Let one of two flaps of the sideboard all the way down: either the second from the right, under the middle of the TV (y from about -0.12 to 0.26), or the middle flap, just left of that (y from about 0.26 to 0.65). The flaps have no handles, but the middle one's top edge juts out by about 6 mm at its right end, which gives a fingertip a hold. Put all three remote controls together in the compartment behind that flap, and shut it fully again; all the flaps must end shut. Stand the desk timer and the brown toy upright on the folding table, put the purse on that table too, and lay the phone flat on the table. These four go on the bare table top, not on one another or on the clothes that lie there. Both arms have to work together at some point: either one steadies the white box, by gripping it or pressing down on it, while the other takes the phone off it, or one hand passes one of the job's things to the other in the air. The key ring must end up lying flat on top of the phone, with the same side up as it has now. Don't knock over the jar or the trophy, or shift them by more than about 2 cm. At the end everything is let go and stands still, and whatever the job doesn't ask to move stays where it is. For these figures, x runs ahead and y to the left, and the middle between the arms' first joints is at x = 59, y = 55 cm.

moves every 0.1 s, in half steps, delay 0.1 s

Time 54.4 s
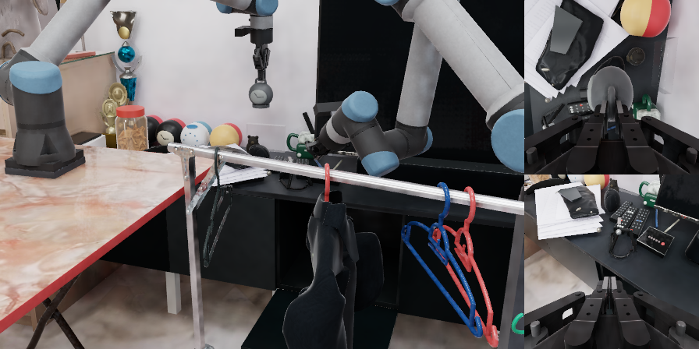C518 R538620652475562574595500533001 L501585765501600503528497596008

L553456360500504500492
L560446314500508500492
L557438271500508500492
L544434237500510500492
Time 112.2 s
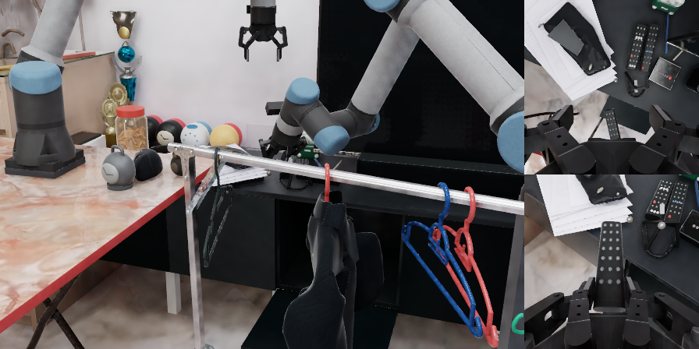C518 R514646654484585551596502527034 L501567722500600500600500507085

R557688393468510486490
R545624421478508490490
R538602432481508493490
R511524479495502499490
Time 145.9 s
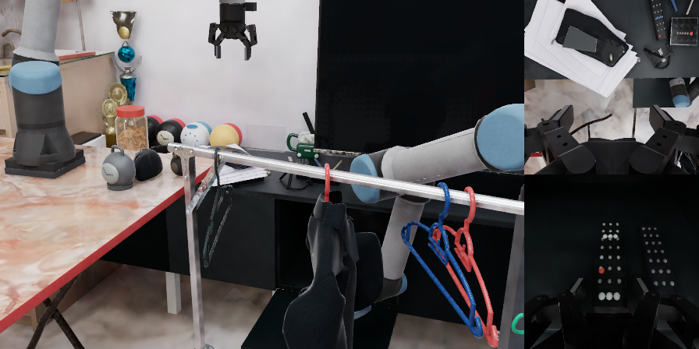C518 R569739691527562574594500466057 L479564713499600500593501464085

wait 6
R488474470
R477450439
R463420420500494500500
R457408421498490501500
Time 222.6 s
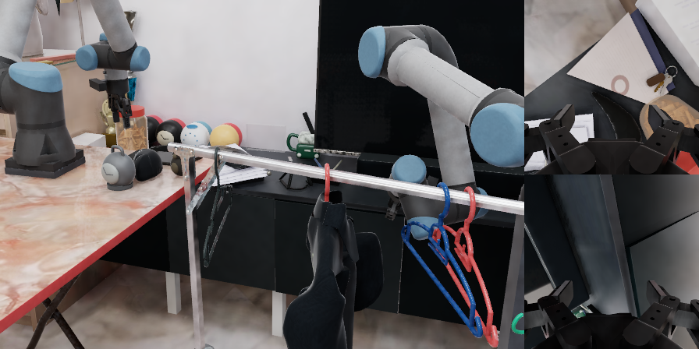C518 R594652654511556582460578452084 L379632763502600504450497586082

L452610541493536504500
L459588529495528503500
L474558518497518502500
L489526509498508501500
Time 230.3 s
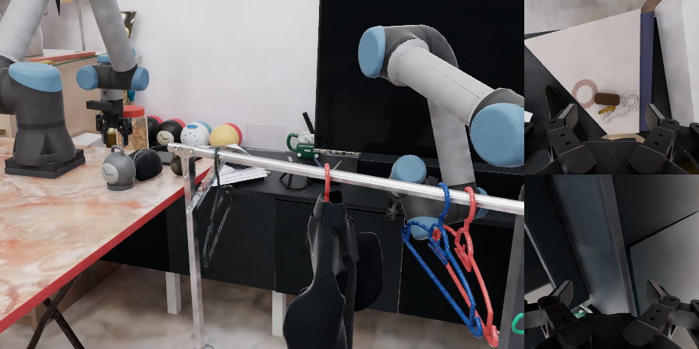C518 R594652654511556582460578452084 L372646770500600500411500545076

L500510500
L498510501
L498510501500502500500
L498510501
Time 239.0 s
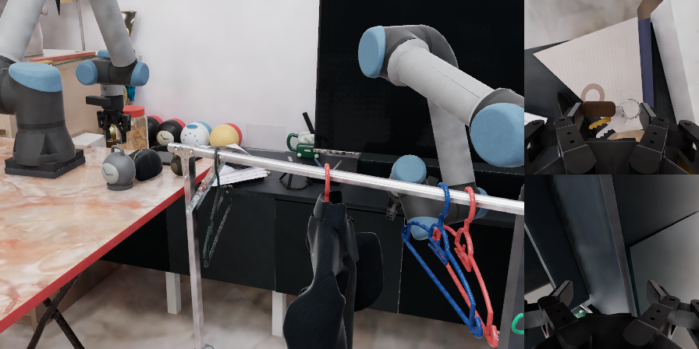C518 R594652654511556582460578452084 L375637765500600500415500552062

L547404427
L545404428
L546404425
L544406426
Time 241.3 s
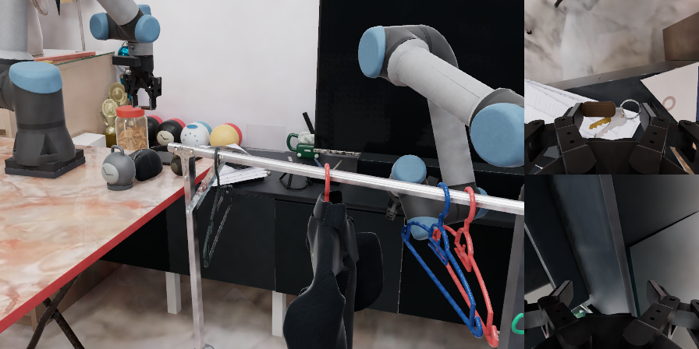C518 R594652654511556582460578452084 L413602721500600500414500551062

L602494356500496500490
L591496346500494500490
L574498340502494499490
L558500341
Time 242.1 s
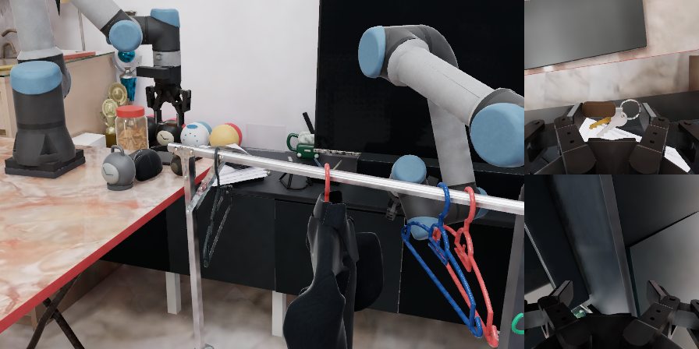C518 R594652654511556582460578452084 L436603666499600500411499545062

L494510394501496497490
L491508412
L488506430499496498490
L490506450
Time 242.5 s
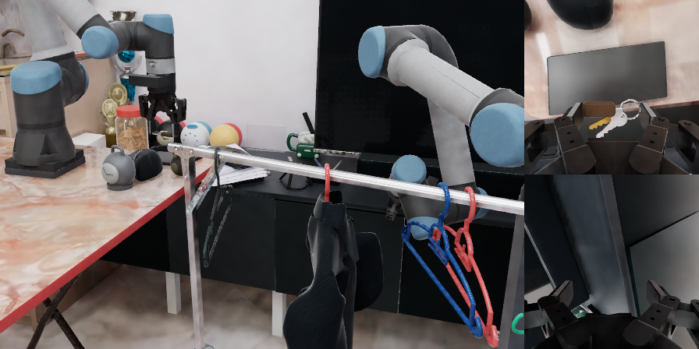C518 R594652654511556582460578452084 L434605648500600500410500544062

L494504471
L497502488
hold
hold
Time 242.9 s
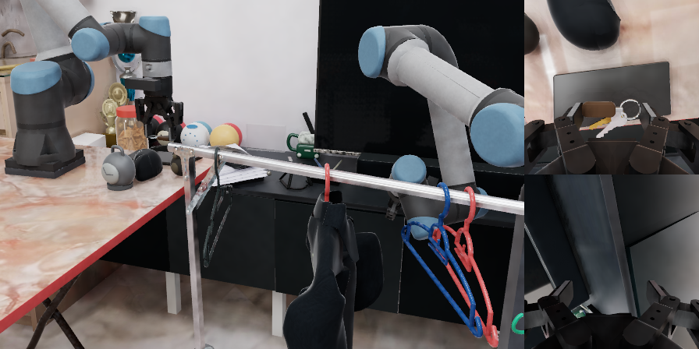C518 R594652654511556582460578452084 L433605644500600499410500543062

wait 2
L500512500
L502524499
L502532499503498501490
L502532499
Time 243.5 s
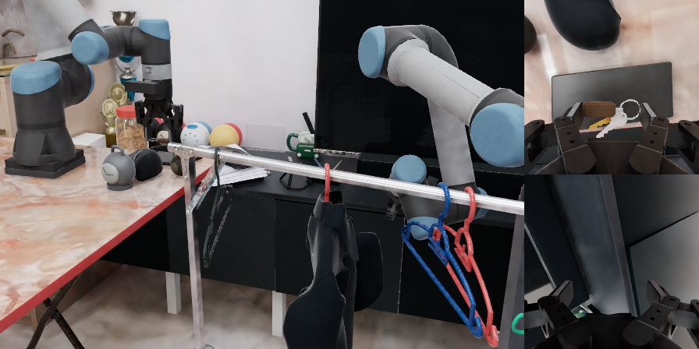C518 R594652654511556582460578452084 L433609644500600500410500543062

L502534499
L502532499
L501524497
L499516498
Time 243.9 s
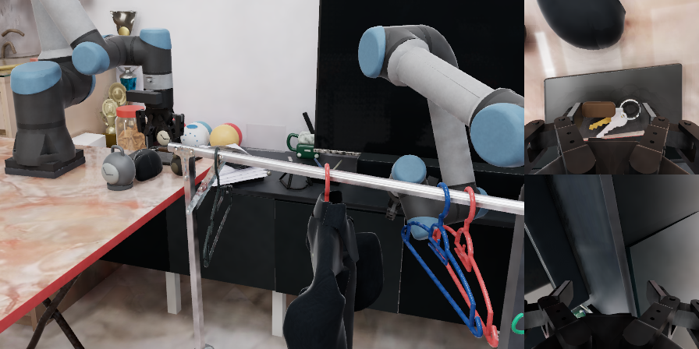C518 R594652654511556582460578452084 L434614644500600500409500542063

L500508500
L500506500
L500502500500500500519
L500502500500500500519
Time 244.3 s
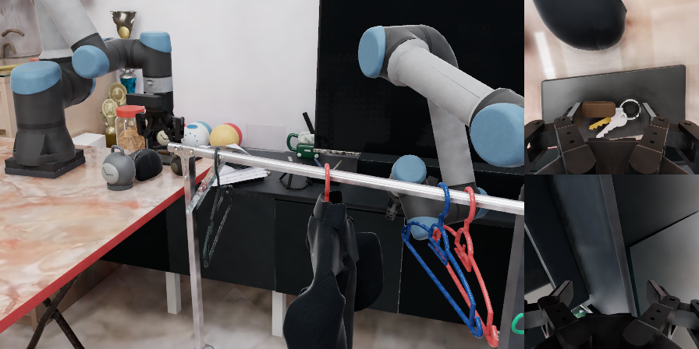C518 R594652654511556582460578452084 L434615644500600500409500542063

L501500502500500500519
L501500502500500500511
hold
hold
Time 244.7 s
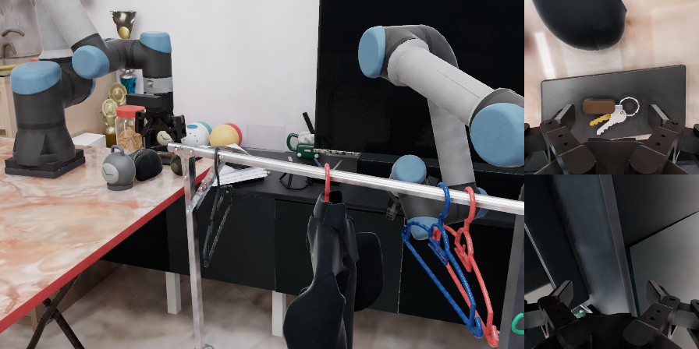C518 R594652654511556582460578452084 L434615644500600500409500542082

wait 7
L500468500
L501434502
L505400509
L506392517
L507388524
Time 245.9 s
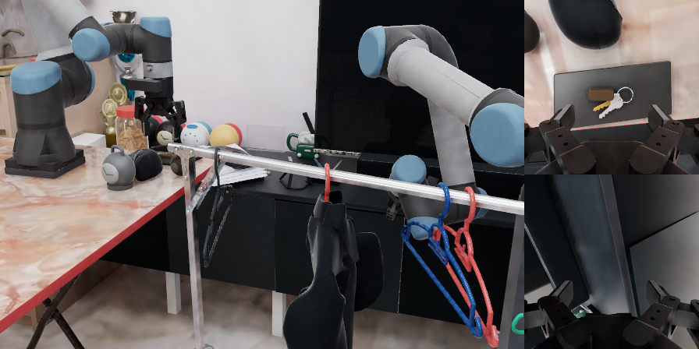C518 R594652654511556582460578452084 L434601645500600500409499542082

L507388526
L507394526
L507400526
L505440516
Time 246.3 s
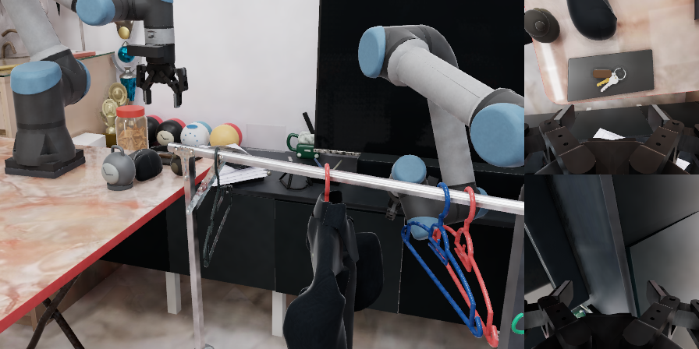C518 R594652654511556582460578452084 L435581650500600500409500542082

L501474506
hold
hold
hold
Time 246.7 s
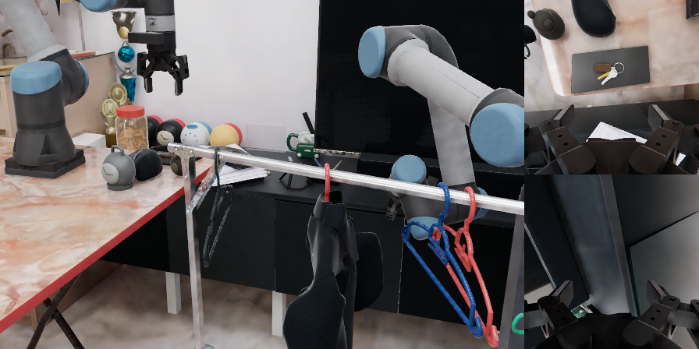C518 R594652654511556582460578452084 L436578651500600500409500542082

hold
hold
hold
hold
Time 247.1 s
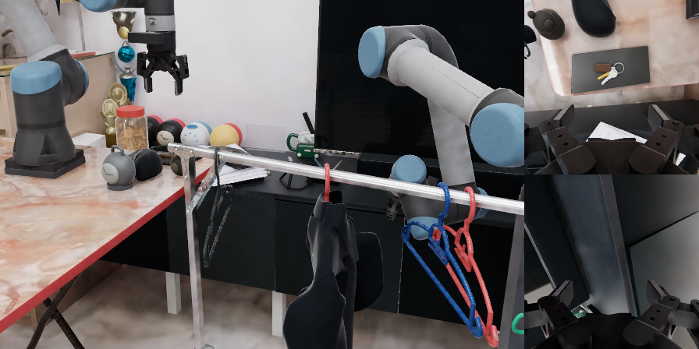C518 R594652654511556582460578452084 L436578651500600500409500542082

hold
hold
hold
hold
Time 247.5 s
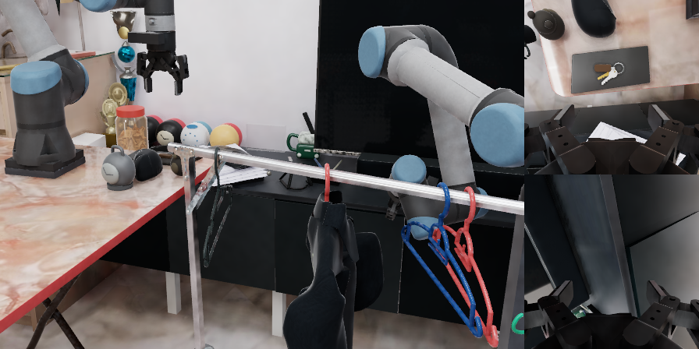C518 R594652654511556582460578452084 L436578651500600500409500542082

hold
hold
hold
hold
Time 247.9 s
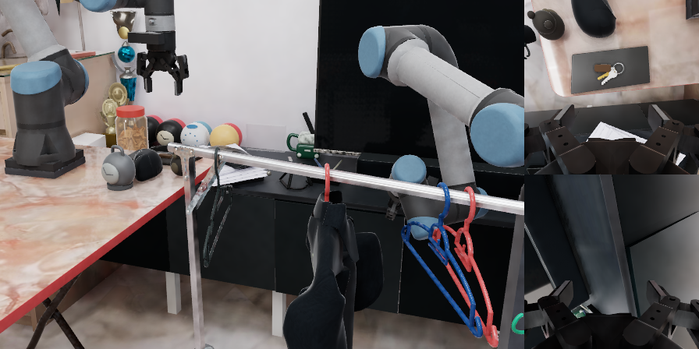C518 R594652654511556582460578452084 L436578651500600500409500542082

done
